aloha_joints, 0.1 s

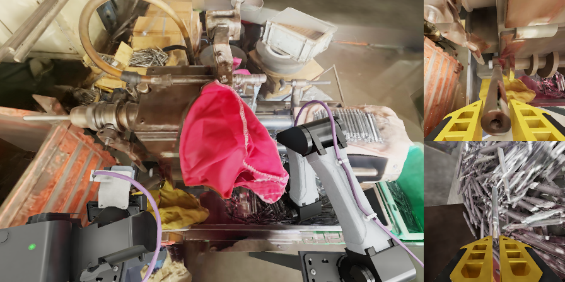R joints 19 168 35 87 -5 68, 299 -192 -221, 63 31 -72, -49 -55 -67, 4. L joints -73 54 28 -51 -41 -66, 149 191 82, 67 3 -74, -2 -100 -6, 26. Camera 48 1 539, 48 1 -88, 1 -100 -1
[-1.275, 0.949, 0.493, -0.888, -0.710, -1.150, 0.28, 0.323, 2.939, 0.618, 1.520, -0.088, 1.194, 0.04]

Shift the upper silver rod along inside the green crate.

[-1.275, 0.949, 0.493, -0.888, -0.710, -1.150, 0.00, 0.324, 2.939, 0.621, 1.518, -0.099, 1.419, 0.00]
